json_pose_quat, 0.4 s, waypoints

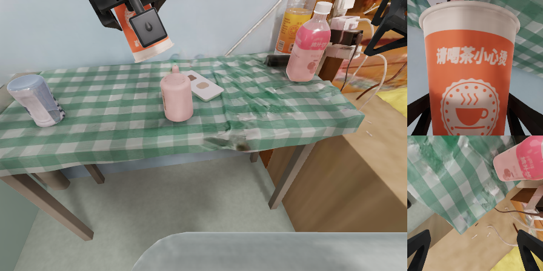R 475 -270 200, 41 14 -90, 84 -45 31, 89. L 500 192 226, 66 8 -75, -41 87 -26, 72. Base. Camera 64 60 345, 69 1 -72, 0 -100 0
{"right": {"position": [0.475, -0.270, 0.200], "rotation": [0.049, 0.824, 0.522, 0.215], "gripper": 0.089}, "left": {"position": [0.500, 0.192, 0.226], "rotation": [0.349, -0.245, 0.903, -0.050], "gripper": 0.072}, "base": [0.000, 0.000, 0.000]}

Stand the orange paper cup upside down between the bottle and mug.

{"left": {"position": [0.473, 0.281, 0.164], "rotation": [0.464, -0.148, 0.870, 0.068], "gripper": 0.067}}
